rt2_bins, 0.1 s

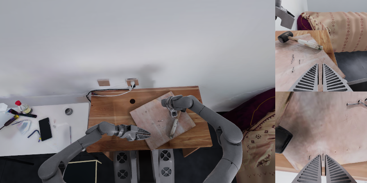R 642 -178 40, 43 9 -90, -19 98 0, 10. L 383 -32 91, -4 -84 -54, -100 5 0, 10. Camera 80 50 1302, 47 -2 -88, -6 -100 -1

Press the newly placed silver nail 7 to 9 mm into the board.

0 128 128 128 128 128 128 230 128 128 128 128 128 128 230
